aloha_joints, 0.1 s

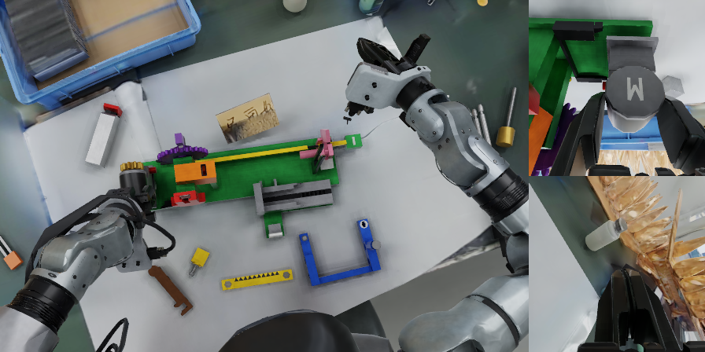R joints -42 -72 28 -5 20 17 12, 407 -225 169, 90 23 -36, 43 -49 76, 0. L joints -113 77 -116 -12 47 -26 -32, 317 166 77, 47 -7 -88, 16 99 0, 40. Camera 155 4 824, 17 -5 -98, -30 -95 0
[-1.971, 1.345, -2.016, -0.216, 0.829, -0.454, -0.552, 0.49, -0.733, -1.265, 0.481, -0.085, 0.358, 0.303, 0.210, 0.00]

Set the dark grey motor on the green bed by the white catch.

[-1.975, 1.343, -2.010, -0.223, 0.829, -0.446, -0.557, 0.00, -0.733, -1.265, 0.481, -0.085, 0.358, 0.303, 0.210, 0.00]
